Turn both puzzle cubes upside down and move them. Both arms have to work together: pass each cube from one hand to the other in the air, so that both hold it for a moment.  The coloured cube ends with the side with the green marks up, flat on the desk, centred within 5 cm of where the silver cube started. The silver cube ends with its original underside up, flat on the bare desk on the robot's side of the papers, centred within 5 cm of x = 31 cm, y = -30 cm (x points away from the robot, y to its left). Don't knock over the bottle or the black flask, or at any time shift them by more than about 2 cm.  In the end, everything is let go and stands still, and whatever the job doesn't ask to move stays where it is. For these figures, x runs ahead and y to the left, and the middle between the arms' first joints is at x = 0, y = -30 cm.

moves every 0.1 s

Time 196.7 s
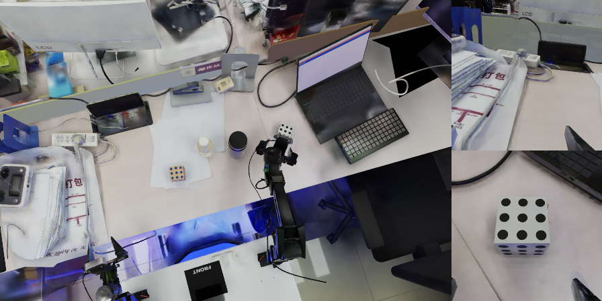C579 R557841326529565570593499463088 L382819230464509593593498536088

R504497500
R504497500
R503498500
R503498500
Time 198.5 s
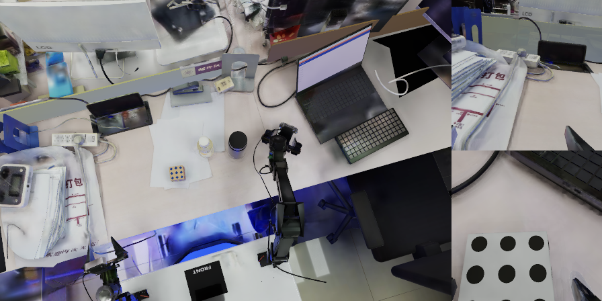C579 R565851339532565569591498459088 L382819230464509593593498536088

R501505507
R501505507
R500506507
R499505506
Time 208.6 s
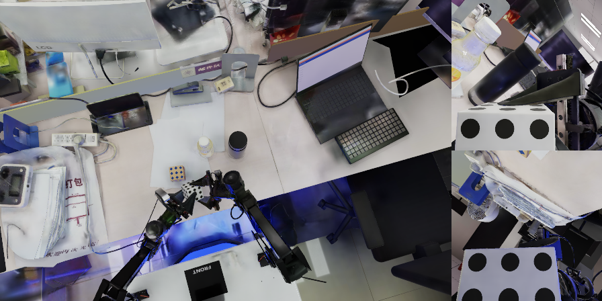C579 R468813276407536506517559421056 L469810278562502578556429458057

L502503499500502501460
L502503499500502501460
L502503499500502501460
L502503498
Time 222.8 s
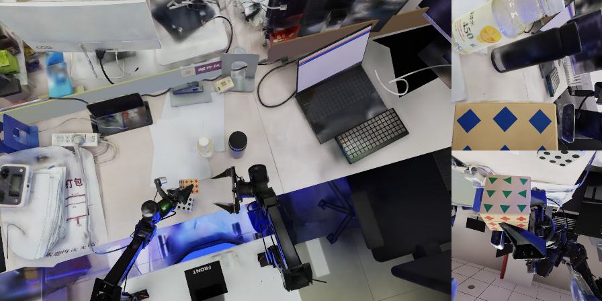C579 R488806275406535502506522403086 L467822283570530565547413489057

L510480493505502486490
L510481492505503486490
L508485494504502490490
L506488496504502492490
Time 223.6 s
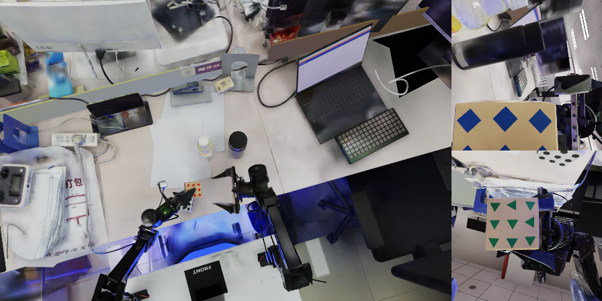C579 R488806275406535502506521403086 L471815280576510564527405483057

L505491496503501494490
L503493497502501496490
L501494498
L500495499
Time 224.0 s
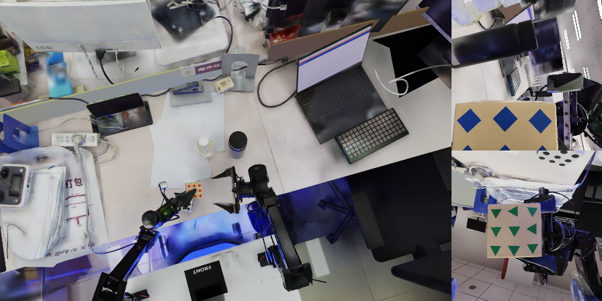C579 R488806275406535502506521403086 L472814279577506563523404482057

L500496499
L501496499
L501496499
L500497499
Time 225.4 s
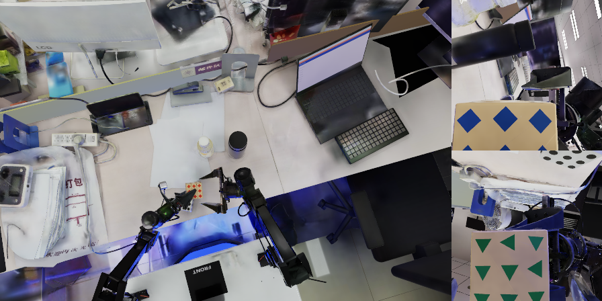C579 R475811275406534502506523403086 L472814279578505563522404481057

R486504504
R489504504
R490501504
R491501504
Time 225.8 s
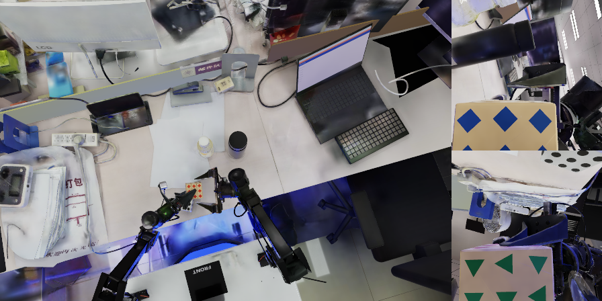C579 R471813276406535502506522403086 L472814279578505563522404481057

R492500504
R492500504
R492500504
R494500504
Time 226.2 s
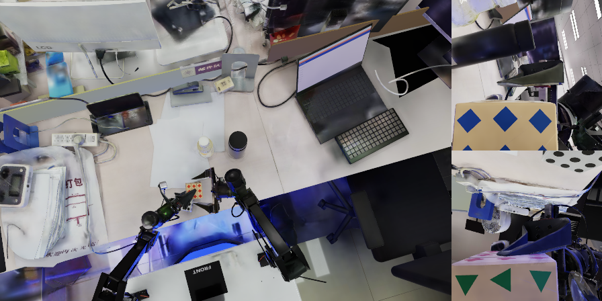C579 R469814276407535502506522403086 L472814279578505563522404481057

R497499504502502500460
R498498503502502500460
R499498503501502500460
R500498502501501500460
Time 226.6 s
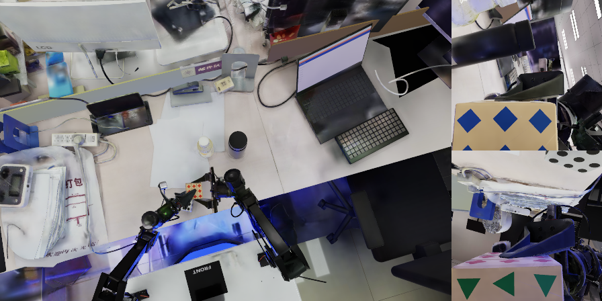C579 R468814276406535503505523403057 L472814279578505563522404481057

R499498502501501500460
R499498502501501500460
R500499502
R500499502
R500499502
R500498501
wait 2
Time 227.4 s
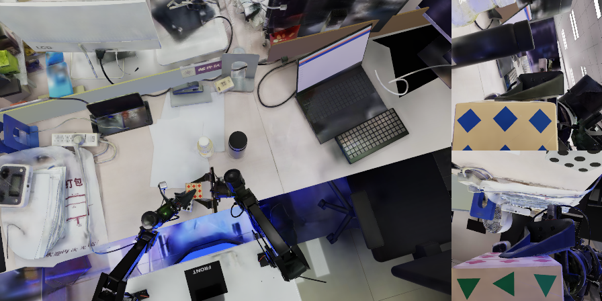C579 R468814276406535503505523403057 L472813279578505563522404480057

hold
hold
L501501500500500500532
L501501500500500500532
L500501500500500500526
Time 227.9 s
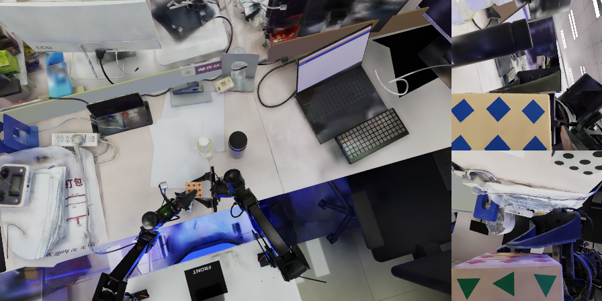C579 R468814277407536506503524403057 L473813278578504563522404480084

R500499497 L498502501499499500507
R499499497 L498502502
R499499497 L499502501
R500500499 L499502501
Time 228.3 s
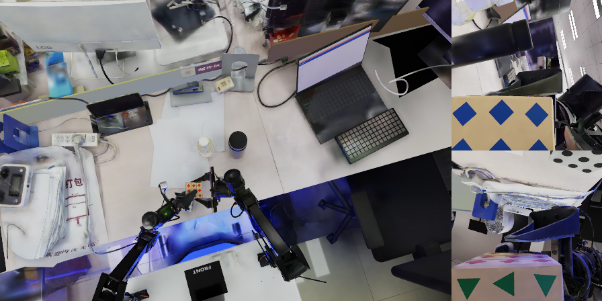C579 R468814277407535505504524403057 L473813279578504563521404480087

R513501506500499497490 L490502493
R526502514501499493490 L481501484
R535505515502499488490 L476498479
R537509509502497484490 L476495478
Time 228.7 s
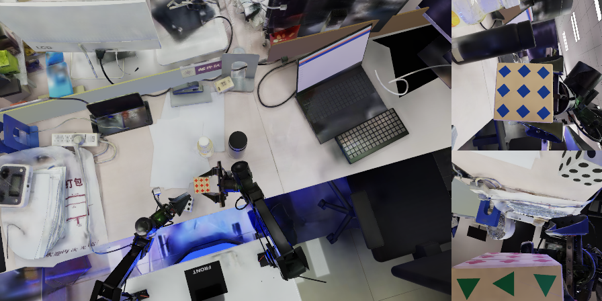C579 R477812282410543505507526404057 L465814273577505564522404482087

R534510504501497485490 L479497480
R535511504502497484490 L482497482
R538510505502497483490 L484498483
R536509505502498484490 L486498485
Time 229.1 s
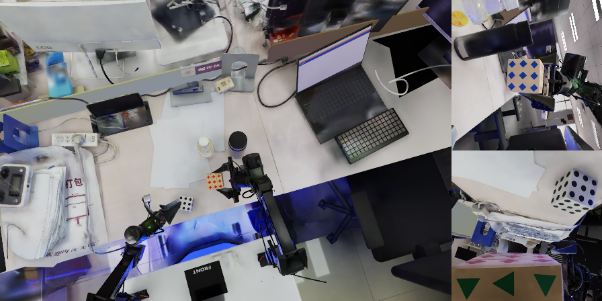C579 R491813286419559506514528405057 L458813267577505564522404481087

R537510503501497484490 L493499491
R538510504501497484490 L499500496
R537509503501498485490
R537509503500498485490
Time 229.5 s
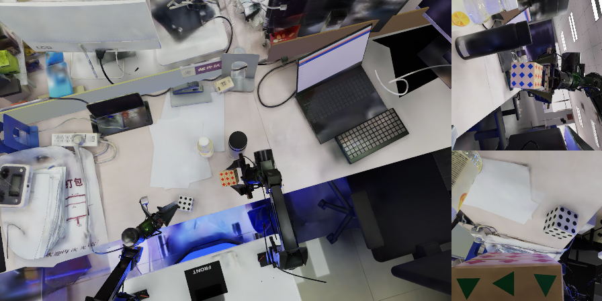C579 R504815289431572507520529406057 L456812266577504564521404481087

R538508505500497484490
R536509505500497484490
R535510505500497484490
R536511508500497484490
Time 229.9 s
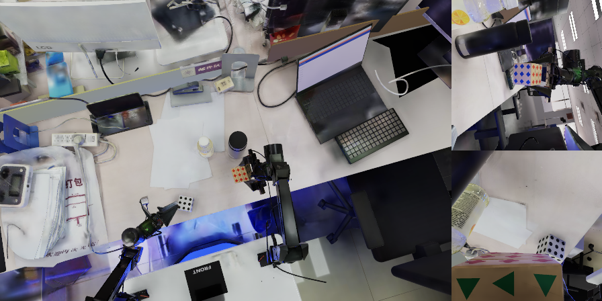C579 R517816293445583508528528408057 L456813265577505563521404481087

R535511509500498485490
R534512511500498484490
R534513514500498484490
R531513514500498485490
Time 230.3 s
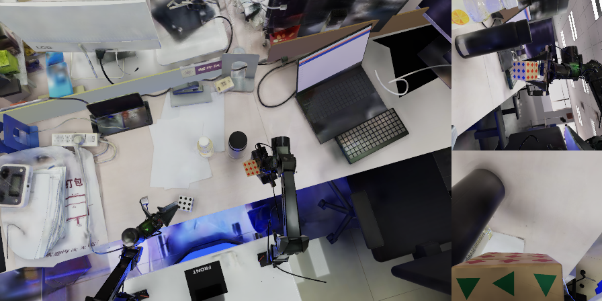C579 R529819300460591511534526410057 L456813265577504563521404481087

R530514515500498484490
R529515518500498483490
R528516518500498484490
R527516519500498484490
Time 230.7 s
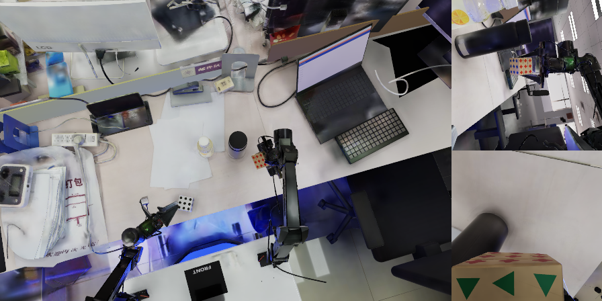C579 R539823308477596513541522411057 L456813265577504563521404481087

R527516523501498484490
R525516522501499485490
R526516522501499484490
R526516524501499483490
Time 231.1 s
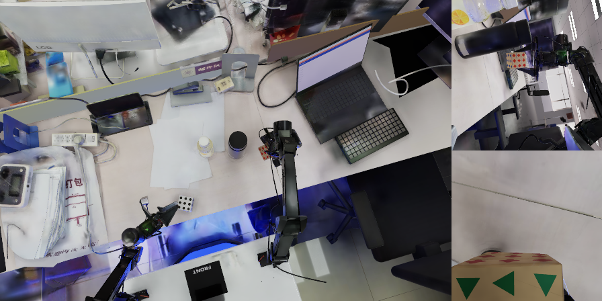C579 R547828318493598517546518413057 L456813265577504563521404481087

R525516523501498483490
R525516523501498483490
R526516524501499482490
R525516523501499483490
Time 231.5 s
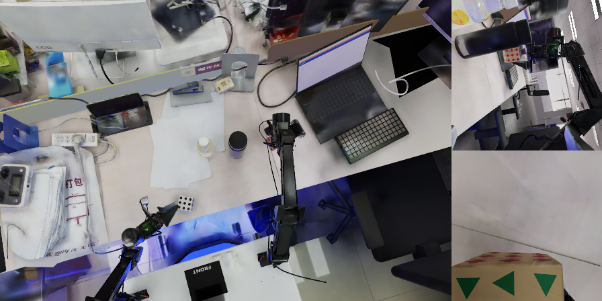C579 R555834329511597520550512414057 L456813265577504563521404481087

R525518522501499483490
R526519522501498482490
R524518521501499483490
R521520517501499484490
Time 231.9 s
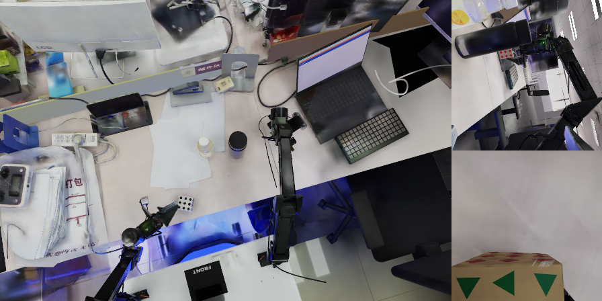C579 R562841337527593524553506416057 L456813265577504563521404481087

R518520512501499485490
R516520509501499486490
R512513504500500489490
R509511500499500492490
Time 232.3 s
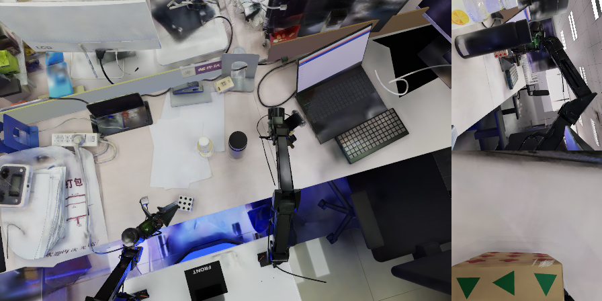C579 R566847342536589527555503417057 L456813265577504563521404481087

R507512498499501493490
R507514497499501493490
R507512497499501494490
R507510497498501494490
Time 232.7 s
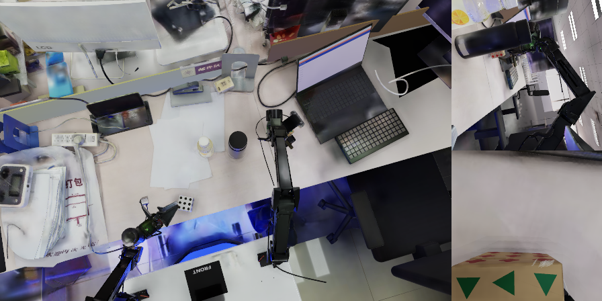C579 R566851342539588528556502417057 L456813265577504563521404481087

R507509496498501495490
R507510496498501495490
R507510496498501496490
R507507496498501496490
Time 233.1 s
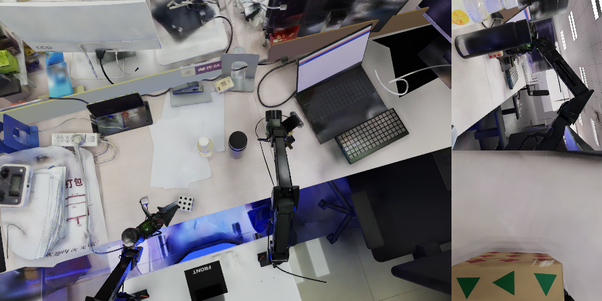C579 R566854342539588528556502417057 L456812265577504563521404481087

R506505495498501496490
R506503495498500496490
R506502495498500496531
R505502495497501497531
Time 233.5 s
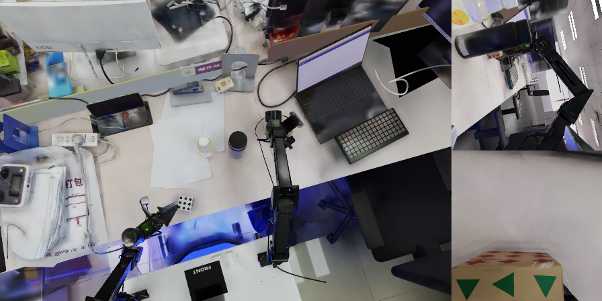C579 R566854342540587528556501417071 L456812265577504563521404481087

R504502495497501497526
R504501496498501497507
R503502497
R501503497
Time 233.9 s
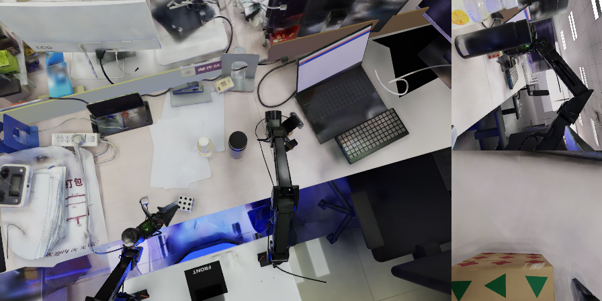C579 R567854341542587527556499417087 L456812265577504563521404481087

R501502498
hold
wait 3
R496486498
R493472495
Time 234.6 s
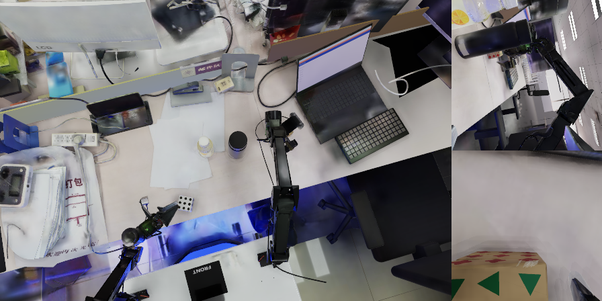C579 R567853340543587525555497417087 L456812265577504563521404481087

R490455493
R486444492
R488447492
R490456491
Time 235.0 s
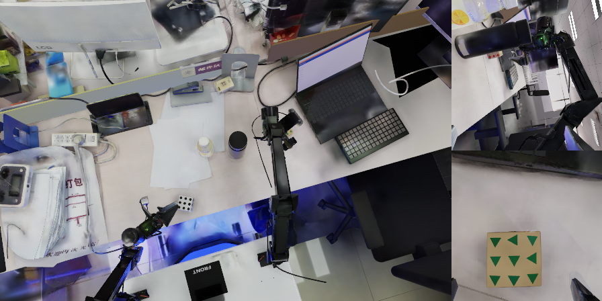C579 R562835339542587526556498417087 L456812265577504563521404481087

R495476492
R499490495
R501497498
R501496500
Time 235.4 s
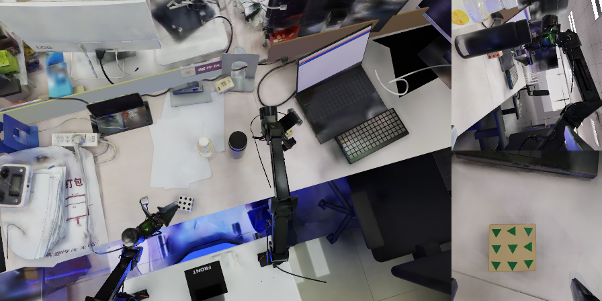C579 R561831337543587525556497417087 L456812265577504563521404481087

R500496501
R500497501
R500498500
hold
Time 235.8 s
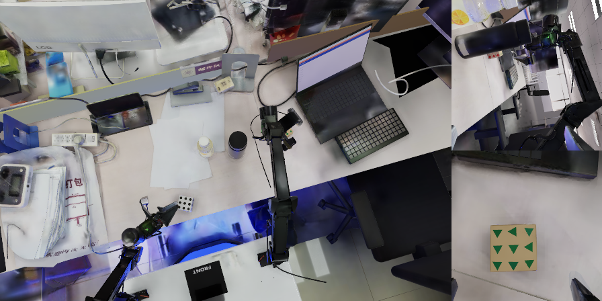C579 R561831337543587526556497417087 L456812265577504563521404481087

hold
hold
hold
hold
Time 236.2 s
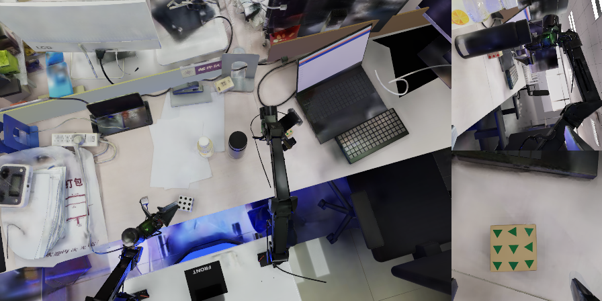C579 R561831337543587526555497417087 L456812265577504563521404481087

hold
hold
hold
hold
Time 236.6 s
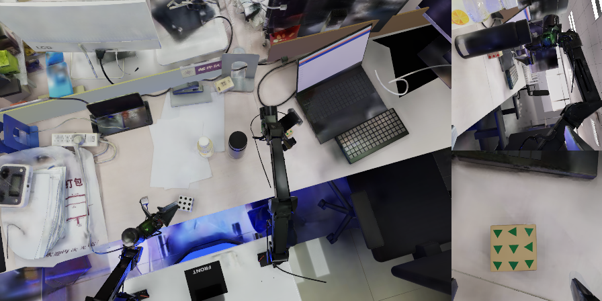C579 R561831337543587526555497417087 L456812265577504563521404481087

hold
hold
hold
hold
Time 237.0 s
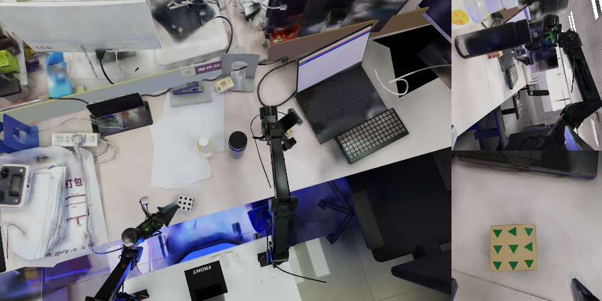C579 R561831337543587526555497417087 L456812265577504563521404481087

done
